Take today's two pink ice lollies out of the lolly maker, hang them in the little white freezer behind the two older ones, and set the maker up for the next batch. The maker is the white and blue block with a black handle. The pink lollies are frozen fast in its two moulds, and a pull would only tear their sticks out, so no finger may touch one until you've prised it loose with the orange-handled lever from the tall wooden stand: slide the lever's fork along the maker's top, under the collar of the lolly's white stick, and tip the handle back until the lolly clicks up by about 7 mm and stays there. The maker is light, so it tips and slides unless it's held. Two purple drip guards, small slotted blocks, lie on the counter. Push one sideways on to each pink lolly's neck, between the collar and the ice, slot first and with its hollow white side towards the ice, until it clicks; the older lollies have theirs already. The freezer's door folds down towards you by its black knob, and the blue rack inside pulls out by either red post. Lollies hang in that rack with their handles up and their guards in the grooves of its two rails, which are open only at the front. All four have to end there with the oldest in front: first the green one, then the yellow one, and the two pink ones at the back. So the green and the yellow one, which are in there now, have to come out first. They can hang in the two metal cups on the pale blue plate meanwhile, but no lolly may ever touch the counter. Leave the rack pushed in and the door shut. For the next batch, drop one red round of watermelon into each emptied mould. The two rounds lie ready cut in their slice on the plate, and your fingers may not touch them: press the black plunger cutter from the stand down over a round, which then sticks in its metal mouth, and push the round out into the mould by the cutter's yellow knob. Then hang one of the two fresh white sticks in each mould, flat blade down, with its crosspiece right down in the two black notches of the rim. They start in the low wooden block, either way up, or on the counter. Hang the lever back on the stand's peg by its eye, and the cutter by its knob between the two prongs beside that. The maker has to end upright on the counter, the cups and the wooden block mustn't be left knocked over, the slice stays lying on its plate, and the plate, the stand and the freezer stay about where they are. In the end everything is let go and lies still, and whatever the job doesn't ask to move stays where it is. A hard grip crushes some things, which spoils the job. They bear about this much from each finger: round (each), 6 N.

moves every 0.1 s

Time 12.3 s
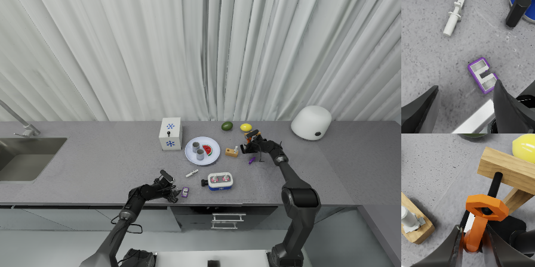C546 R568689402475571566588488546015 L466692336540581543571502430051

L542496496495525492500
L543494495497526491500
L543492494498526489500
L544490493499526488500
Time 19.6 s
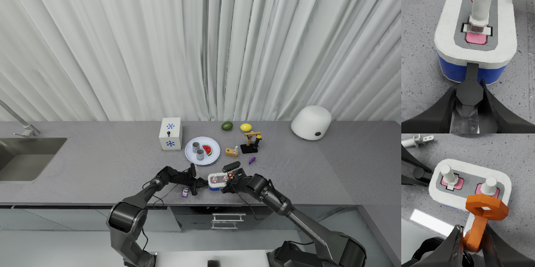C546 R530676334476586545591504541014 L501702347575565514519500402021

R501505504500500497490
R501502502
hold
hold
R501502506500498499490
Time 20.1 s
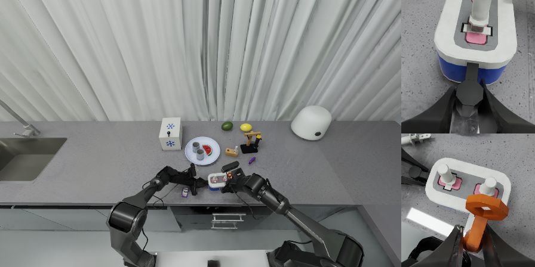C546 R530677335478587545591502541014 L501702347575565514519500402021

R501505513501497499490
R500505517
R498502519
R497499519
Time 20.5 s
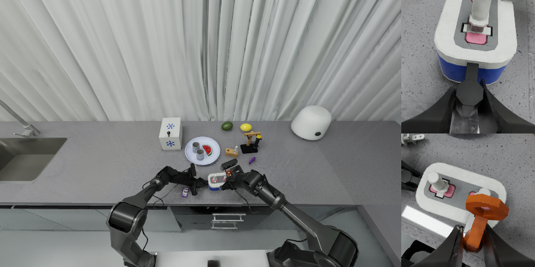C546 R531679340479587544590499543014 L501702347575565514519500402021

R497497518
R497498510504500503490
R499499504509500503490
R500500498513500503490
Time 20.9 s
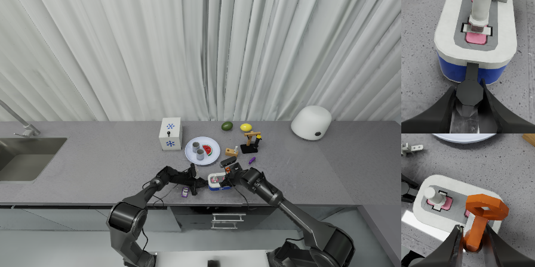C546 R530679343478585548590499543014 L501702347575565514519500402021

R501501495515500503490
R502502494516500503490
R502503493517500503490
R502504493517500503490
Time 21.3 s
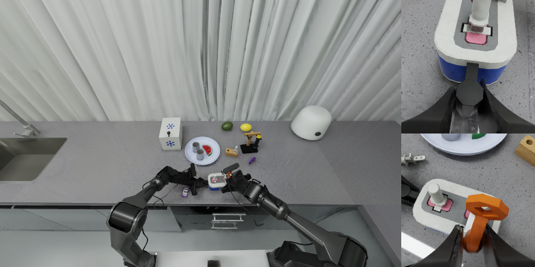C546 R530679341476576561590494543014 L501702347575565514519500402021

R502505493516500502490
R503505494515499501490
R504505495514499501490
R502503498505499500490
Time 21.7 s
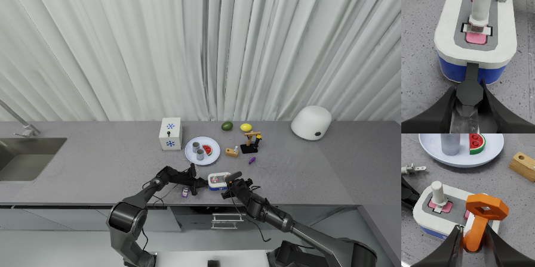C546 R531680339473563573590489542014 L501702347575565514519500402021

R501501500497500499490
R501499496489500498490
R501498492483501497490
R497498488480500497490
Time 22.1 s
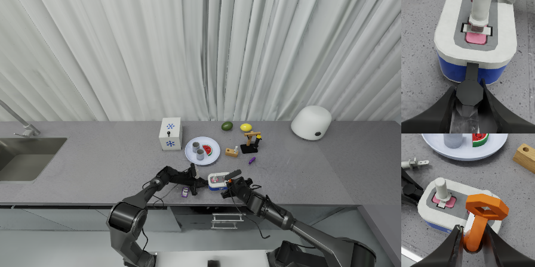C546 R530679337474571566590493543014 L501702347575565514519500402021

R492498486479500497490
R484499489483500498490
R481500494487500498490
R480501497491500499490
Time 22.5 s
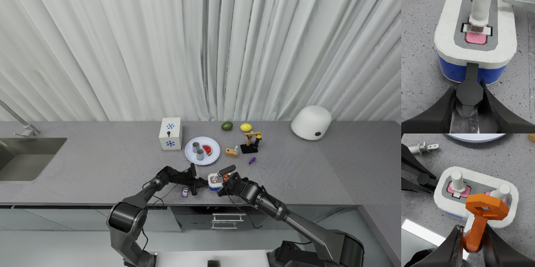C546 R525678335477582553590498543014 L501702347575565514519500402021

R483501497494500500490
R486500497495500500490
R489499498496500500490
R490499498496500500490
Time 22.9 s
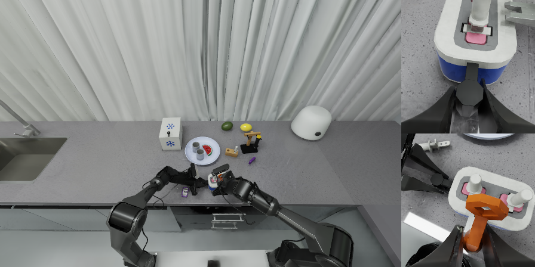C546 R520678334477585548590499544014 L501702347575565514519500402021

R491500498496500501490
R492500498496500501490
R492499498497500501490
R493499497
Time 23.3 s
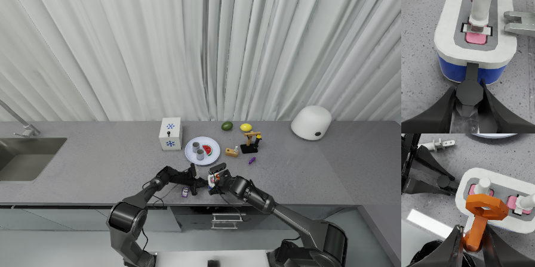C546 R518678335477586546590501544014 L501702347575565514519500402021

R496499497
R499498497
R501498498
R501498498
